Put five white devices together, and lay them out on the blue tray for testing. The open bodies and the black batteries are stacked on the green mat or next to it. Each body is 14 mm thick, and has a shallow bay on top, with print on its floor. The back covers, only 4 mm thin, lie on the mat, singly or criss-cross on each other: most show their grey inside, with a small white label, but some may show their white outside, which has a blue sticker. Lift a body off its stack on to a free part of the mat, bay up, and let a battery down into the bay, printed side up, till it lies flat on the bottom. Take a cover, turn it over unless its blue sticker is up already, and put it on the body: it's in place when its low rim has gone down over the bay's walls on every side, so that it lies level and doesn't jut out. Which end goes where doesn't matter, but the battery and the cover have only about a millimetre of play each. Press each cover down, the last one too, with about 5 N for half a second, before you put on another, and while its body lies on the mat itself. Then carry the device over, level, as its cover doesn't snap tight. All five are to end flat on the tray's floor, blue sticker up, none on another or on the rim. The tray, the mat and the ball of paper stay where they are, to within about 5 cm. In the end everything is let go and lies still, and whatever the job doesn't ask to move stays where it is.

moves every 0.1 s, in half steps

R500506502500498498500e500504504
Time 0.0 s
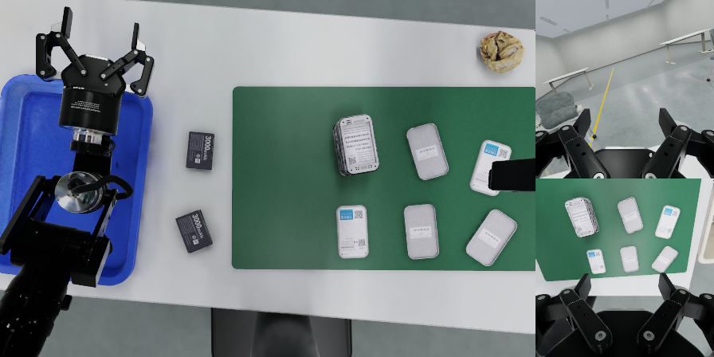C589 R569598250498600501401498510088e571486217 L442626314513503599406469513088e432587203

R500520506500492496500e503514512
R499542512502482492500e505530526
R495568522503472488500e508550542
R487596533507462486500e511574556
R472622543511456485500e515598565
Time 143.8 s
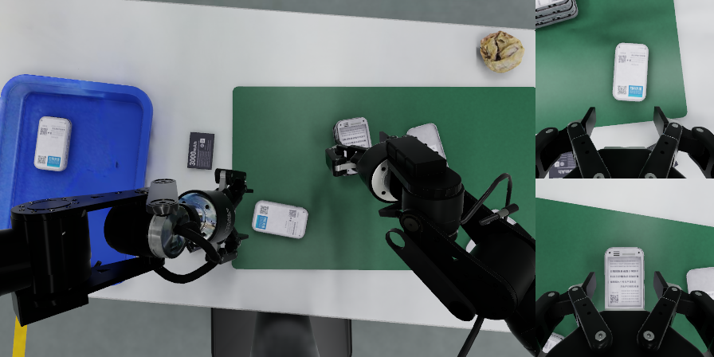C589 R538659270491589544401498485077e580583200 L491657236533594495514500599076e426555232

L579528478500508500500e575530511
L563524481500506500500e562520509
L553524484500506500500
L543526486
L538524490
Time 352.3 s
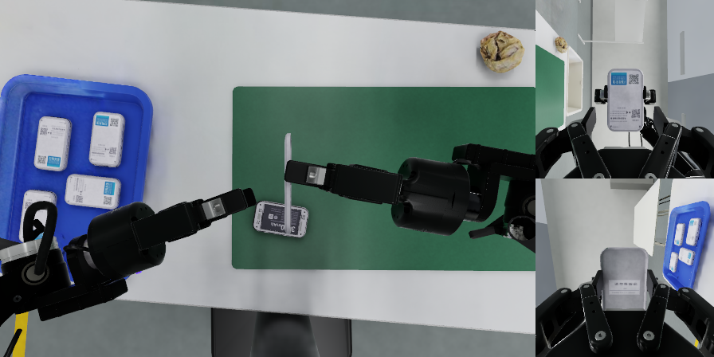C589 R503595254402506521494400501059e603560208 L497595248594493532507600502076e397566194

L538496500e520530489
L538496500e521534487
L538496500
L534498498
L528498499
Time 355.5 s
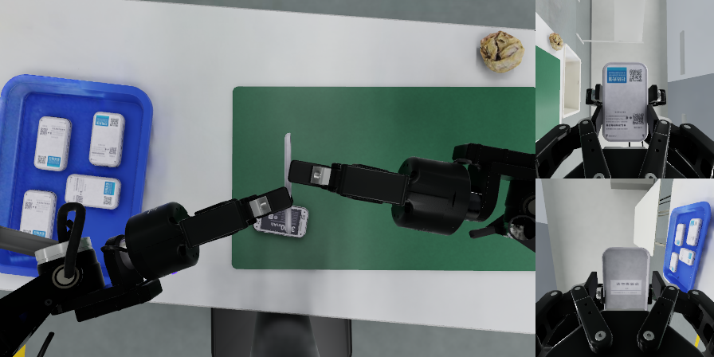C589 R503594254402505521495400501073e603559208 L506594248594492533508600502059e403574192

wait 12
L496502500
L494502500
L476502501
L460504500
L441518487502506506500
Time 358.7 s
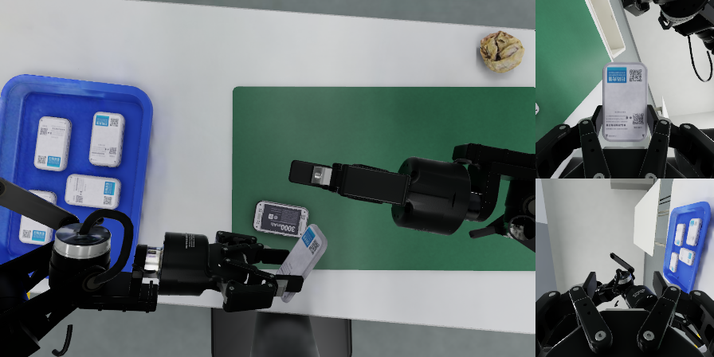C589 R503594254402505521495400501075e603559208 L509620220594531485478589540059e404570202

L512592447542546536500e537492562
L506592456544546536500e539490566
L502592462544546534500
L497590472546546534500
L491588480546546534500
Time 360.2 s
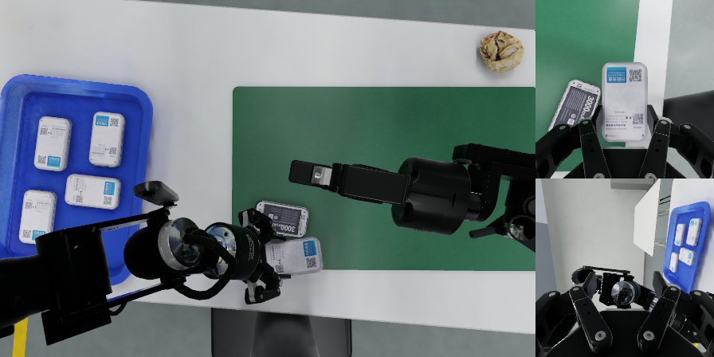C589 R503594254402505521495400501075e603559208 L506653218552582476493532595059e423566224

L475556569551542526500e568470547
L477552571547540524500
L481542565541534520500
L485538557535528516500
L488534549529524515500
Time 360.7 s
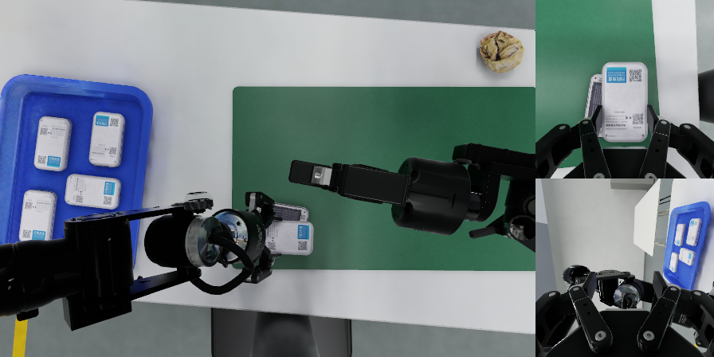C589 R503594254402505521495400501075e603559208 L503660226541590485507513599059e431563229

L490532541525520511500
L492528534518516509500
L493524530516514507500
L495522526514512507500
L495520524512510505500
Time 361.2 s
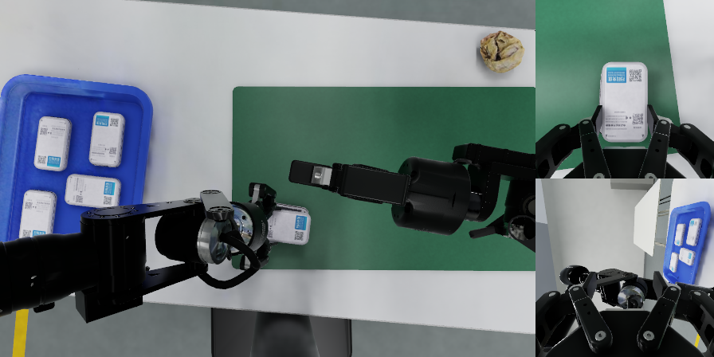C589 R503594254402505521495400501075e603559208 L502664231535593491515504599059e435563231

L495520522512510505500
L497516518508508504500
L497512514506506504500
L498508508504504502500
L498506504
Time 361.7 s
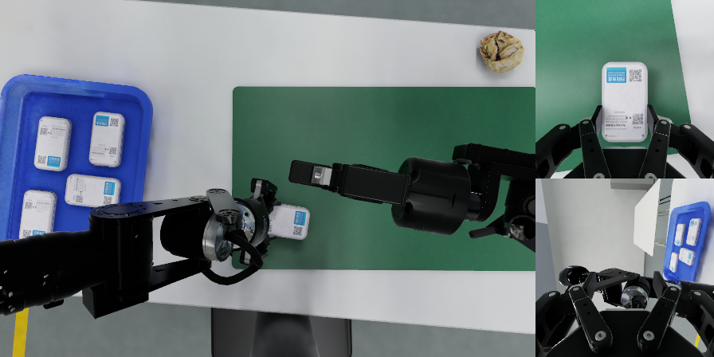C589 R503594254402505521495400501075e603559208 L502665233533594494517500598059e437563231

L498504504
L498504502
hold
hold
hold
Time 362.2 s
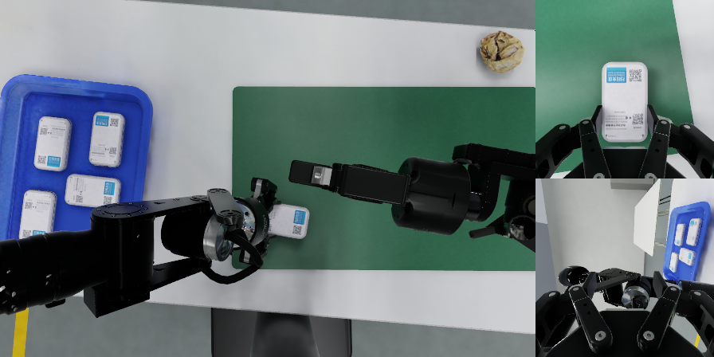C589 R503594254402505521495400501075e604559208 L502666233533594494518500598059e437563231

hold
R514492501e510498492
R550472506498502504500e529492471
R600448507e552482446
R642428504e571472423
R662418495500500500500e576464410
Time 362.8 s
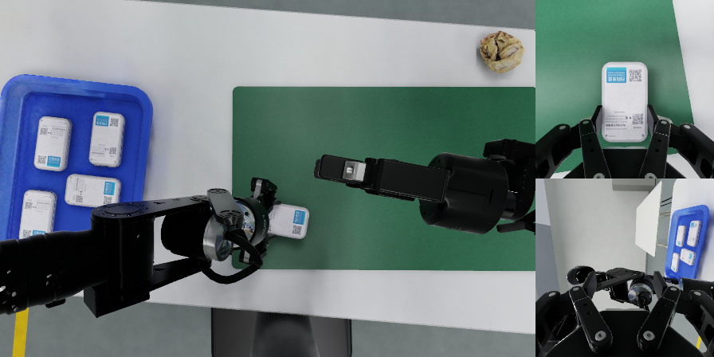C589 R512590255403504522496400502075e608558204 L501666233533594494518500598059e437563231

R646428489e566464419
R610446489e549470438
R574464489
R546478492
R528486493
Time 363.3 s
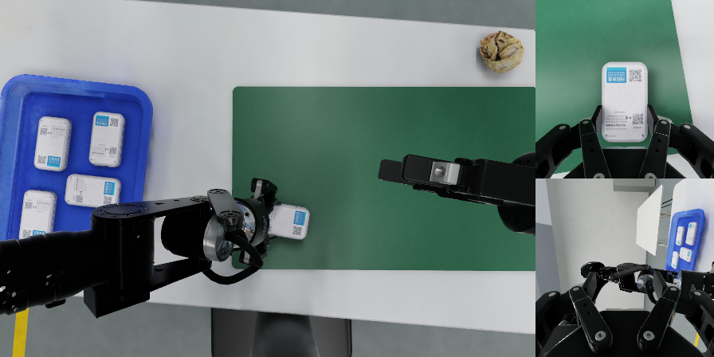C589 R527583254403505522495400501075e614554196 L502666233533594494519500598059e437563231

R518492495
R512494495
R506496498
hold
hold
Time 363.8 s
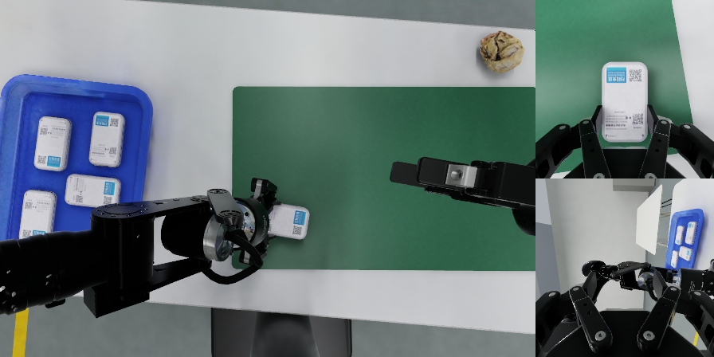C589 R529582254402505522495400501075e615554195 L502666233533594494518500598059e437563231

hold
R496502500
R496502500
R496502500
R496502500
R498502500
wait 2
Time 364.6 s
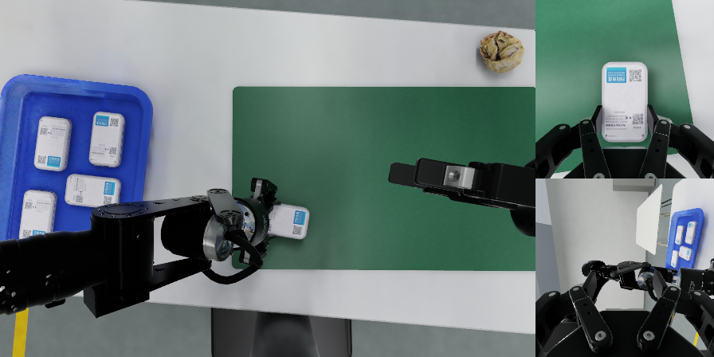C589 R528582253402505522495400501075e615554195 L502666233533594494518500598059e438563231

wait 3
L502514500
L504528500
L504526498
L504522492
L504518492
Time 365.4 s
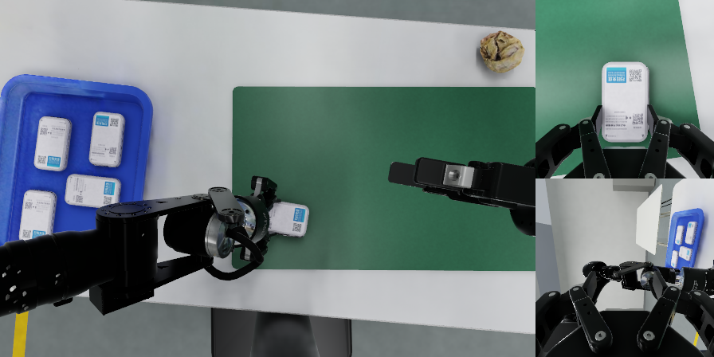C589 R528582253402505522495400501075e615554195 L502668234533594495518499598059e439564230

L502516492
L502512492
L502510492
L502506494
L502504494
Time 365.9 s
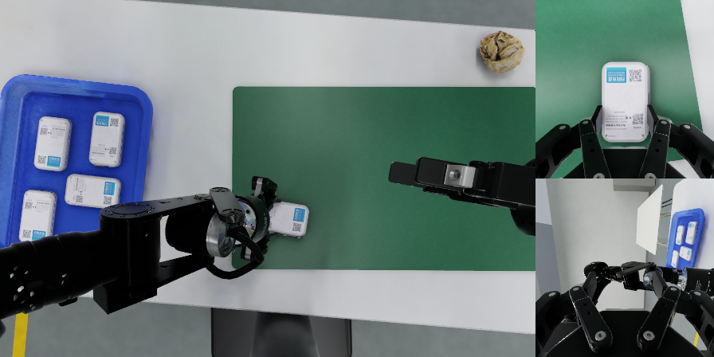C589 R528582254402505522495400501075e615554195 L502670234533594495518499598059e439565230

L502504494
L502504494
L502504494500500500514
L500502494500500500512
L500502494500500500509
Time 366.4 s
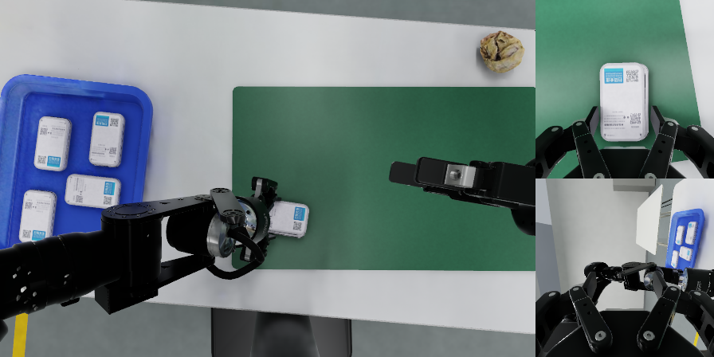C589 R528582254402505522495400501075e615554195 L502670234533594494518499598070e439566230

hold
hold
hold
hold
L512510497
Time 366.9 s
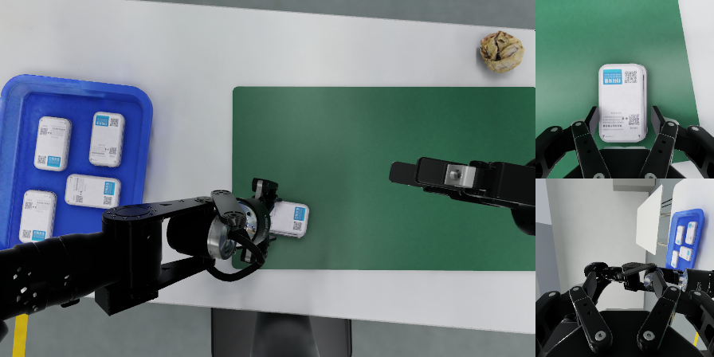C589 R529582254402505522495400501075e615554195 L502670233533594495518499598070e439566230

L524520497
L524520497
L520516497
L514510497
L510506500
